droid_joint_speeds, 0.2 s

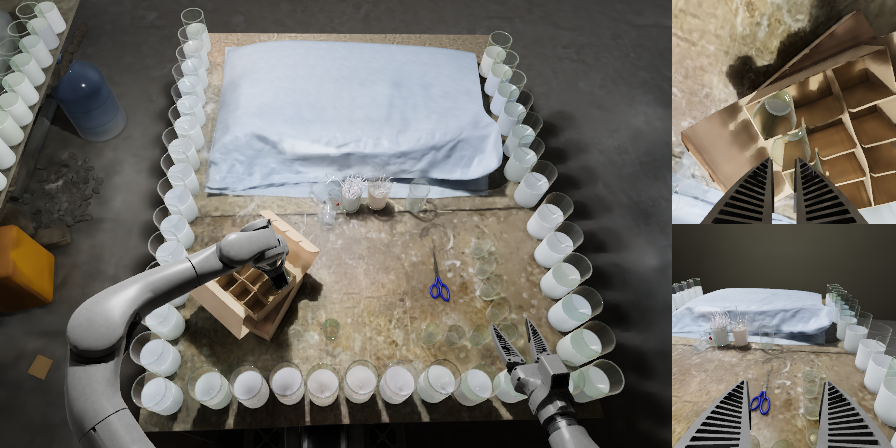R joints -128 -19 58 -143 47 -34 23, 390 -453 266, 91 9 -40, 10 -100 1, 77. L joints -29 40 111 -97 15 -4 -68, 608 141 188, 32 7 -95, -41 91 -7, 22. Camera 76 -12 1361, 48 -2 -88, -2 -100 1

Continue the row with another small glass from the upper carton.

[0.00, 0.00, 0.00, 0.00, 0.00, 0.00, 0.00, 0.35, -0.07, -0.08, 0.15, 0.51, -0.39, 0.27, -0.11, 0.77]
